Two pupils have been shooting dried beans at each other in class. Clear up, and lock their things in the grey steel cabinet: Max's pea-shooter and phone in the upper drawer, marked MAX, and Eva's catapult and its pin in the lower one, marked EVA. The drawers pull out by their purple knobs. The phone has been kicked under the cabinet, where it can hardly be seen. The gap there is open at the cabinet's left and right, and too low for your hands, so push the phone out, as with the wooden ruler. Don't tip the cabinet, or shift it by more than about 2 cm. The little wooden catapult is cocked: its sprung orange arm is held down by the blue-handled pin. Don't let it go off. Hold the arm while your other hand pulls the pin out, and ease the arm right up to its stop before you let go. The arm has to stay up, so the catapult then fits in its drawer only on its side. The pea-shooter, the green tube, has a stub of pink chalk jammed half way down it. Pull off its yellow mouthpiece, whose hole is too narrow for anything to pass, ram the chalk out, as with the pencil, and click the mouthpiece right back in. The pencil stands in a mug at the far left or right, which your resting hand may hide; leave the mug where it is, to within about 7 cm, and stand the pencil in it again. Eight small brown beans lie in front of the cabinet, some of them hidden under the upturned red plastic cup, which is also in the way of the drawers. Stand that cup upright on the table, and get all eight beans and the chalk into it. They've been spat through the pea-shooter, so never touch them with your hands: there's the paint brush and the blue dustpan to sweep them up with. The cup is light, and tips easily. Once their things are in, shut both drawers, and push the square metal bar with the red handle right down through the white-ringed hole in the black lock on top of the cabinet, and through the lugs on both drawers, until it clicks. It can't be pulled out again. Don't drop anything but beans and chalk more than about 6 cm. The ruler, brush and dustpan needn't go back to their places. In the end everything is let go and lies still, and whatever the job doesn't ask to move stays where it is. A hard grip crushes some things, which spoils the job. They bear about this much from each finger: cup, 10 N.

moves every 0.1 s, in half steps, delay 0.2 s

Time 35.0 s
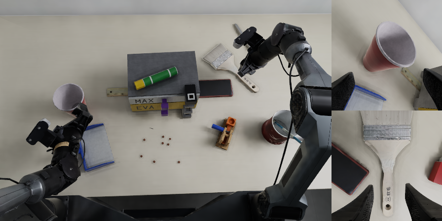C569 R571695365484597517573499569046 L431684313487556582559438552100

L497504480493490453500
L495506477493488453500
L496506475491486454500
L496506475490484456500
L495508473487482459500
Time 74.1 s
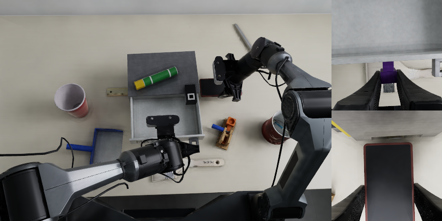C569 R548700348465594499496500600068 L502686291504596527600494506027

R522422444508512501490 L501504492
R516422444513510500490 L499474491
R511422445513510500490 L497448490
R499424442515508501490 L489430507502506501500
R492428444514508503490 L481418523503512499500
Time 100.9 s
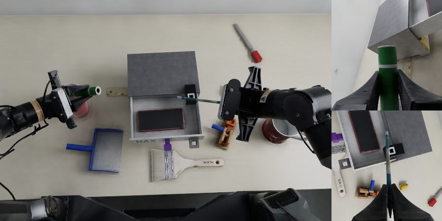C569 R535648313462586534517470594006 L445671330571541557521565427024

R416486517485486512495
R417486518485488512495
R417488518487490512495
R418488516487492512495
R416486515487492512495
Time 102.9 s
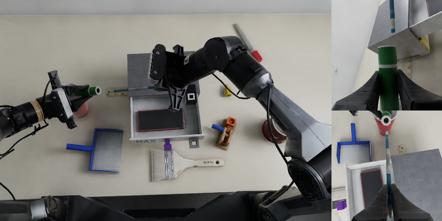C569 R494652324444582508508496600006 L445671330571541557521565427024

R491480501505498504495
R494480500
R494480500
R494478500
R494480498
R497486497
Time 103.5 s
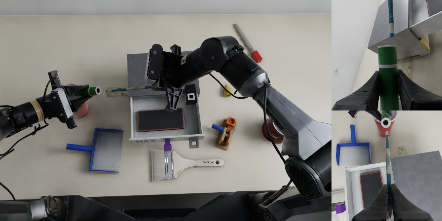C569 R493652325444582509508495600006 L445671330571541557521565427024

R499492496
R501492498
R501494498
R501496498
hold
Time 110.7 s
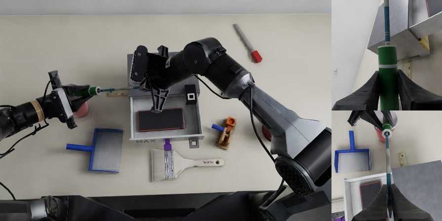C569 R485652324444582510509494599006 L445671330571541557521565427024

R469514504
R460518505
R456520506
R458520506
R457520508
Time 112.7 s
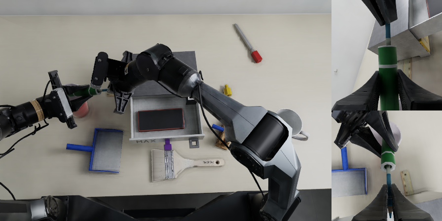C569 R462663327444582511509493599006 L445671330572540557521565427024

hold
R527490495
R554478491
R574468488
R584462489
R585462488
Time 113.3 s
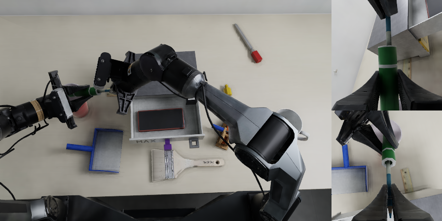C569 R467661327445583511510493599006 L445671330572541556521565427024

R586464484
R586464484
R587464482
R587464482
R587464482
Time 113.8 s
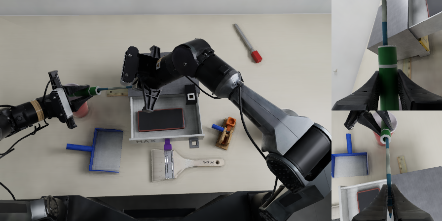C569 R484652325445582512510492599006 L445671330572541557521565427024

R586470479500500500495
R587476476501498496495
R586488467503498492495
R587496463506500489495
R590502462508502488495
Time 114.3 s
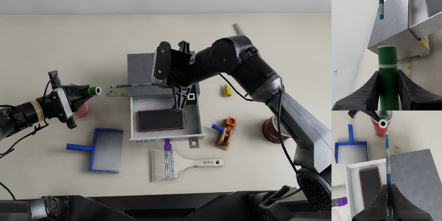C569 R501645323445582515511490599006 L445671330572541557521565427024

R591504464511502487495
R590504466511504487495 L527494507501494503490
R590504466513504488495 L552488514501490503490
R590506466513506488495 L570484518499486502490
R590506466514508486495 L574482520498484499490
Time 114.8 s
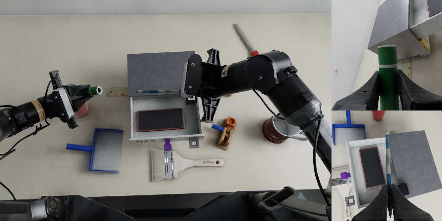C569 R518644317452584524513480597006 L448671331570542558521566427024

R590508468515510486495 L574480520497482497490
R590508468515512486495 L574480520496482494490
R590510468515514486495 L573480522492482493490
R589510470516516484495 L574476524493482491490
R588512472516516484495 L576472525491482488490
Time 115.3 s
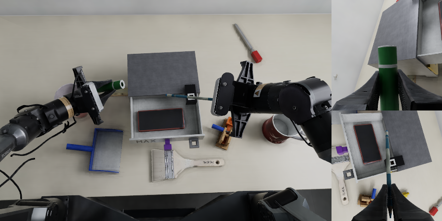C569 R536644311461584537518467593006 L465669333564544563528563428024

R588514472514518484495 L577470523489480488490
R587516471514520484495 L576470525486480486490
R587518471512522483495 L575472527483478483490
R588522472510522482495 L577478523479478482490
R588524474510524482495 L579484517477478481490
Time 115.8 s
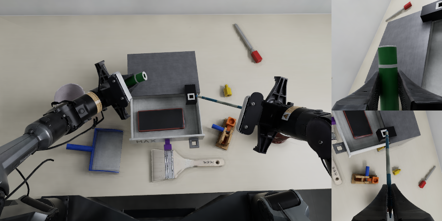C569 R552645306474583550526456586006 L479664337559544567540556428024

R587526471506524483495 L580484520473478480490
R585528471506526483495 L579482524471476479490
R585528471502528482495 L579482522470476477490
R583530468500530481495 L581484518468478476490
R585530469496532482495 L579486515466480475490
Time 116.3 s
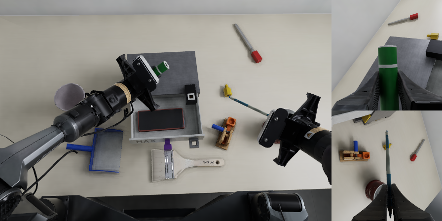C569 R571648300496580560536445576006 L496660341554549568560535428024

R583530468493534483495 L577484517464480475490
R583528468488534485495 L576484514463482474490
R583528468486534486495 L579484511464486475490
R582532467482532490495 L576486512465486473490
R579540469477530492495 L574486513463488472490
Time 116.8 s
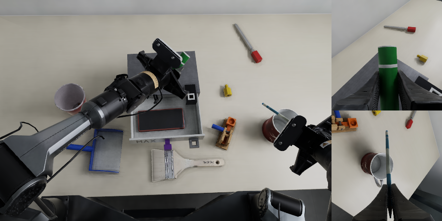C569 R589652294520581555548443567006 L512657344554556563574505433024

R555560483480522495495 L574484511461490471490
R533578497486514497495 L576484506461492471490
R514590507494508500495 L574484507463494472490
R504592514 L573484509463496472490
R498590518 L574484507462498470490
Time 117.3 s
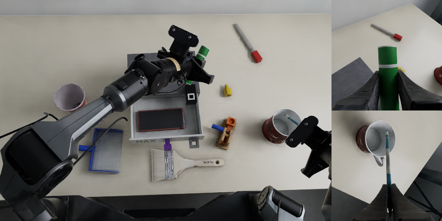C569 R600663291531585542556448565006 L526654346560561552577473442024

R497588520 L573480504462500470490
R498578518 L547486506476500479490
R497568514 L521490505487500489490
R498544506 L506494506
R498526499 L502494507
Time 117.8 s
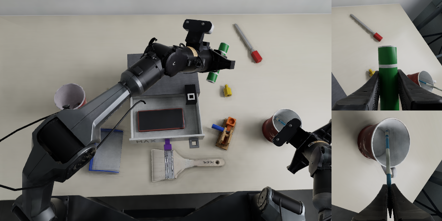C569 R600679296531585542556448564006 L539652346570560539571449452024

R497514497 L501494509
R497510497 L501494509
R497510497497500501525 L502494507
R497510497497500501525 L501498504
R498508495498500499517
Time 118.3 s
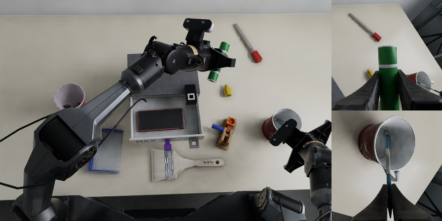C569 R600681296531585542556447564013 L539652347570560539571448452024

R498508495
R490482486
R483456477
R468454489507504509500
R458458511519506517500
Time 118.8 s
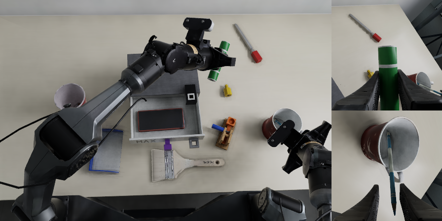C569 R598680294531586541555449566030 L539652347570560539571448452024

R449478537527510526500
R447492553531512532500
R448498564532514535515
R447508566527514537515
R445516565520516539507
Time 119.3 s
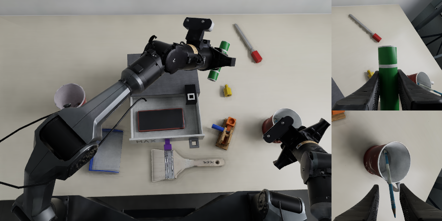C569 R589676301521581554566447554038 L539652347570560539571448452024

R445518565518516538500
R448520564514518539500
R450524563512518538500
R451528561508520537500
R453528560507520534500
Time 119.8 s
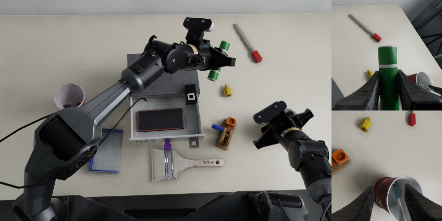C569 R578681314506579561583462541044 L539652347570560539571448452024

R453532560503520533500
R456530563504520531500
R456528565506522530500
R458530566507522528500
R472514549507516517500
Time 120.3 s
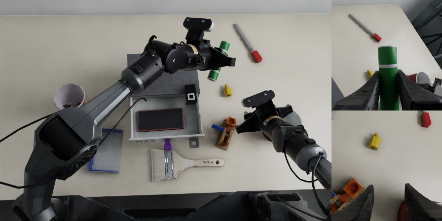C569 R569691324496580560594482530044 L539652347570560539571448452024

R475512546505516515500
R476512544506514513500
R474514544506514513500
R482504534507508509500
R486502529507508509500
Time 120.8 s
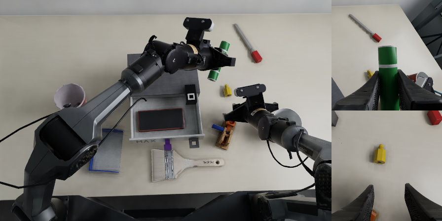C569 R563698332494579561598493519044 L539652347570560539571448452024

R486502529506508508500
R484502528506506506500
R486500527506506506500
R489500526506506506500
R489500524504506506500
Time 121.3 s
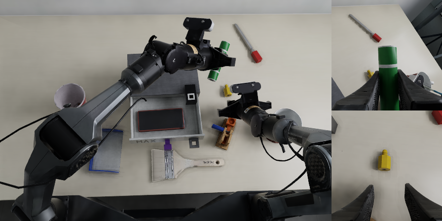C569 R560700335493578562599497515044 L539652347570560539571448452024

R488498523504506506500
R488498521505506504500
R493494519505504504500
R497492516506504502500
R497490514
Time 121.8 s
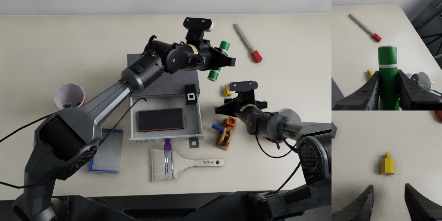C569 R558702337494577563599500511044 L539652347570560539571448452024

R497490514
R498490512
R496490511
R497492508
R498494506
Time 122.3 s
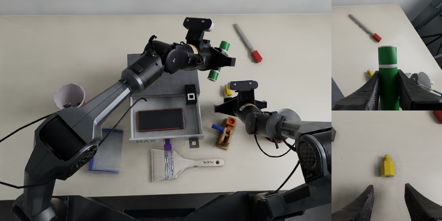C569 R558702339494577564600500509044 L539652347570560539571448452024

R499496504
hold
hold
hold
hold
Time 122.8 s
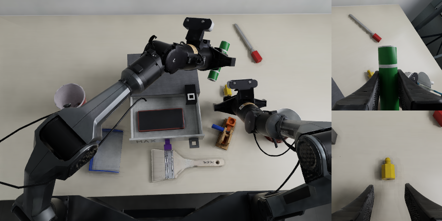C569 R558701339494576565600500510044 L539652347570560539571448452024

R499512515
R496526528
R496538537
R495542538
R494540534
R498536529
R502524518
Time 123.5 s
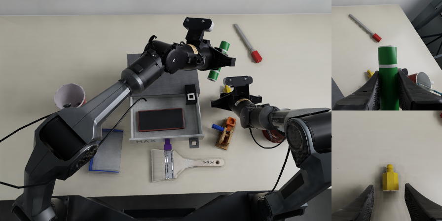C569 R556708346494576565599499510044 L539652347570560539571448452024

R504512508
R504506501
R504504499
R504504499499502502468
R504504499499502502468
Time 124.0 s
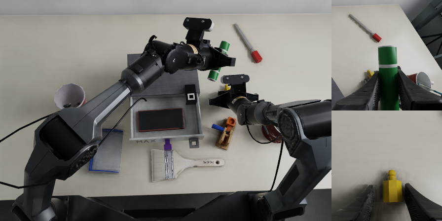C569 R556710348494576565599499510044 L539652347570560539571448452024

R504504499500500500482
R503504499500500500490
R501504498498500499490
R501504498498500499490
R499478496499500502490
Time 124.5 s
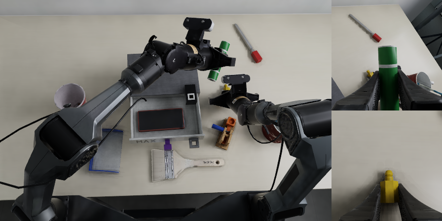C569 R556710349493575566599500510023 L539652347570560539571448452024

R500454494
R495436477502504511490
R489432464508506520490
R486438449510508527490
R483444441511508529490
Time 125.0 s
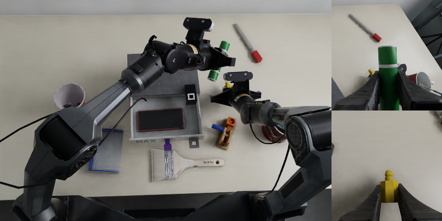C569 R556702347491573568600505508023 L539652347570560539571448452024

R482440443513508530490
R481436445517508531490
R476436447517508531490
R474438446517506531490
R467438450518506534490
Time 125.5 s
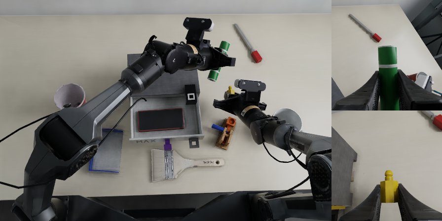C569 R553690336482564574597525501023 L539652347570560539571448452024

R464438451519508536490
R456438457519508536490
R454438462518512538490
R451442470518512538490
R450446474520514539490
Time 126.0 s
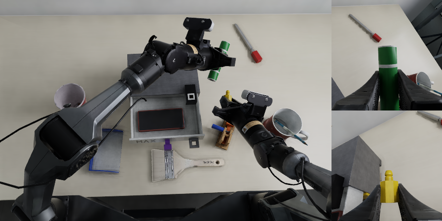C569 R545678327472549582588548501023 L539652347570560539571448452024

R449448478521514537490
R447448481521514537490
R448452484519514536490
R446454485517514536490
R463454508515512531490
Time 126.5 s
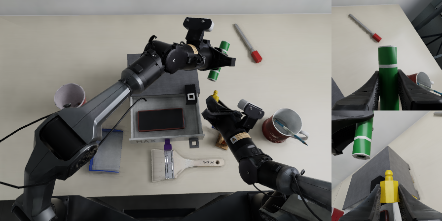C569 R532667322468530590572570503023 L539652347570560539571448452024

R483454530513510524490
R495470526508506513490
R497482514505502504490
R497490503
R499494502
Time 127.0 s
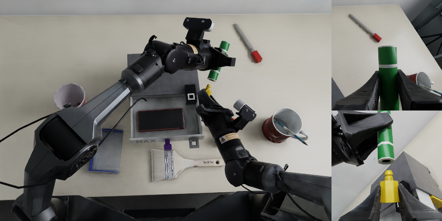C569 R527661325470519593561579503023 L539652347570560539571448452024

R497496501
R497496501
R497494501
R500496500
hold
hold
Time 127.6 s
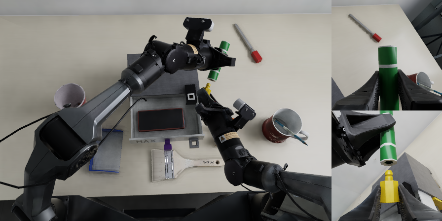C569 R527660325470518594561579504023 L539652347570560539571448452024

hold
R506496502499498502490
R509494505497496501490
R508496503
R501504498496496501490
R501504503
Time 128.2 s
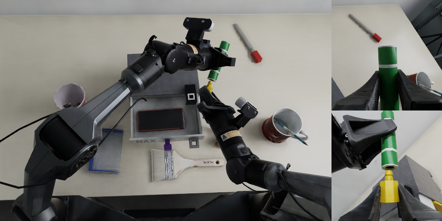C569 R528659326470518594561579505024 L539652347570560539571448452024

R505500510
R508496520
R508490526
R504492518
R507492517
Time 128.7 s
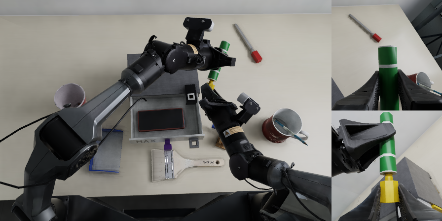C569 R529658329469519593562578505024 L539652347570560539571448452024

R510492520 L502502494
R512490521 L503502492
R512490519 L503504491
R511494512 L503506492
R510496508 L503506492
